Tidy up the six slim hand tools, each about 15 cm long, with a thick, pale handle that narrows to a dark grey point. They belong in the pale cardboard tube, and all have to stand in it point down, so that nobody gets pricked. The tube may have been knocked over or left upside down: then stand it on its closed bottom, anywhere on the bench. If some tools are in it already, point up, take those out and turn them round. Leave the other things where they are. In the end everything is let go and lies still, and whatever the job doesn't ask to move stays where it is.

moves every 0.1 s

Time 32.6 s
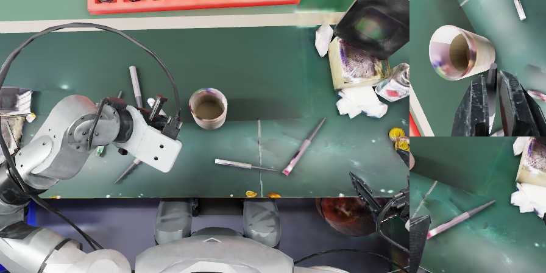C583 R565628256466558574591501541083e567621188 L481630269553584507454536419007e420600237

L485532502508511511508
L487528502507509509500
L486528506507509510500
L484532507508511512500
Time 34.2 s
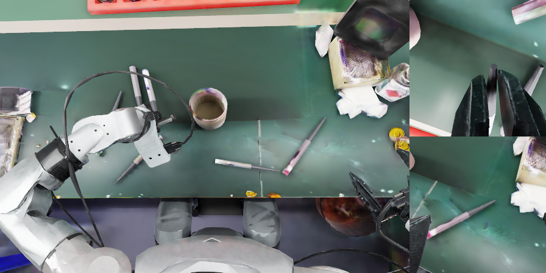C583 R565628256466558574591501541083e567621188 L465666281512597523407519468007e425611241

L494515505504508510500
L495512504505508510500
L496511504505508509500
L497509503504506508500
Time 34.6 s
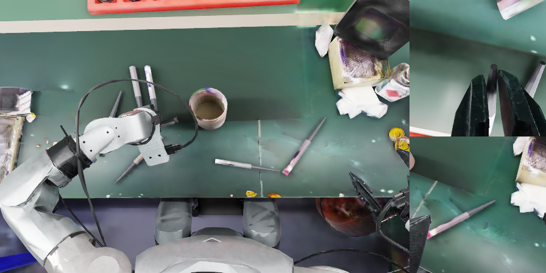C583 R565628256466558574591501541083e567621188 L464670283504596528403510477007e426613243

L498509502503506507500
L498508502503506507500
L497508502503506508500
L498508501503505507500e504508501
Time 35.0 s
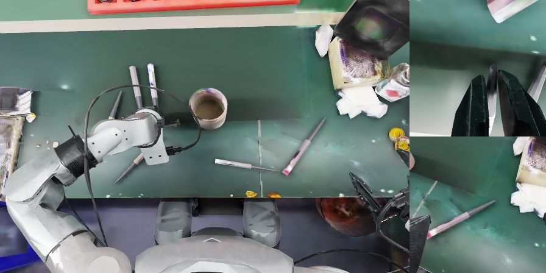C583 R565628256466558574591501541083e567621188 L463673283499595531401504484007e428614244

L499505500502503505500e502507500
L499502500
hold
hold
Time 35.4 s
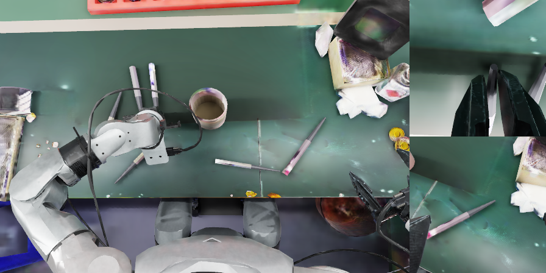C583 R565628256466558574591501541083e567621188 L463674284496594534401501486007e428616244

L501501498
L501501498
L501501498
L501501498
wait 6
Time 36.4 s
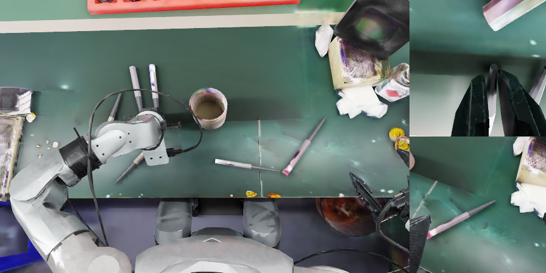C583 R565628256466558574591501541083e567621188 L463674283496594533401501486007e428616244

L500500500500500500517
L500500500500500500517
L500500500500500500510
hold
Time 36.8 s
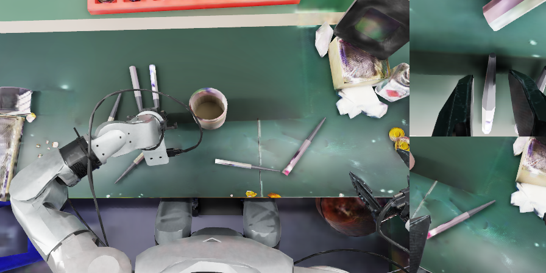C583 R565628256466558574591501541083e567621188 L463674283496594533401501486023e428616244

hold
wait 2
L500487500500500500505
L500475500500500500505
L494476513500505499511
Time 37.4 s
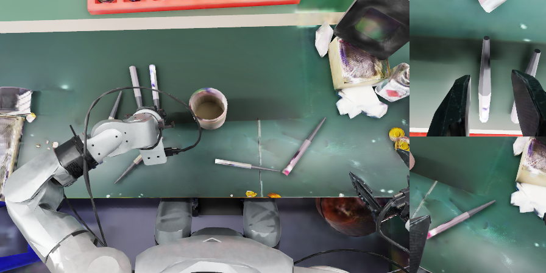C583 R565628256466558574591501541083e567621188 L462671284495594534401499486027e428614244

L488484525500509498509
L484493525499509498500
L485495528499505500500
L489495529498502502500
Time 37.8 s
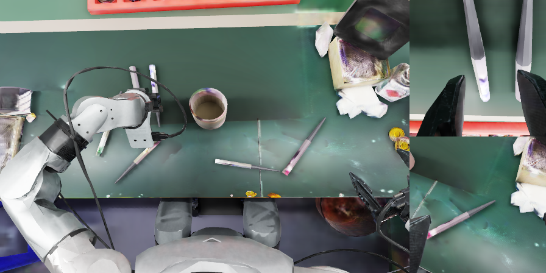C583 R565628256466558574591501541083e567621188 L459666294500594534400501497036e429609247

L491494529
L490496524
L492497517
L496497514498497502500
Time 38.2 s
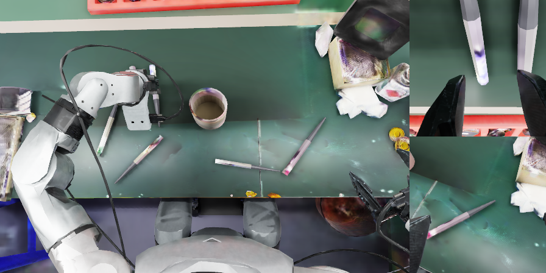C583 R565628256466558574591501541083e567621188 L458665302499594533400500497036e435607253

L500498512498495503500
L501498511498494503500
L500498510498494502500
L501497509498495502500
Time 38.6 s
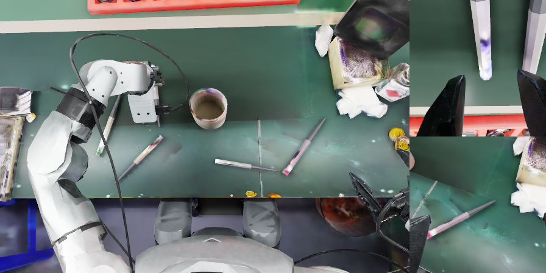C583 R565628256466558574591501541083e567621188 L460665305494595530400496493036e440607256

L501497509499495502500
L501497509499495502500
L501496508499495501500
L499496505499497501500
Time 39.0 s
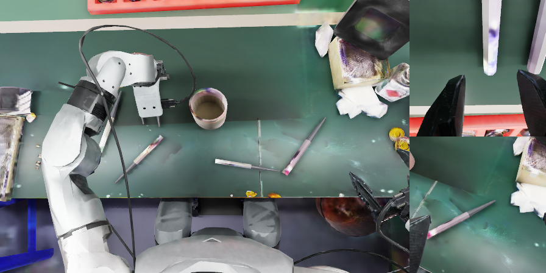C583 R565628256466558574591501541083e567621188 L461665307491595528401494489036e445607258

L498496503
L499496502
L500496502
L501496502
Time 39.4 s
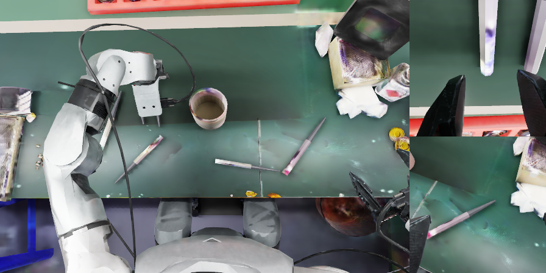C583 R565628256466558574591501541083e567621188 L460665307490596528401493488036e446607259

L501496502
L500497502
hold
hold
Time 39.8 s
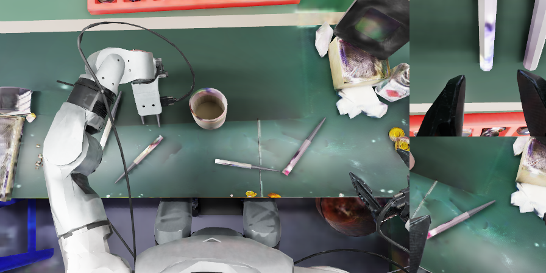C583 R565628256466558574591501541083e567621188 L460664308490595528401493487036e446606259

hold
hold
L501510502501499499500
L500520505501497499500
L497524505
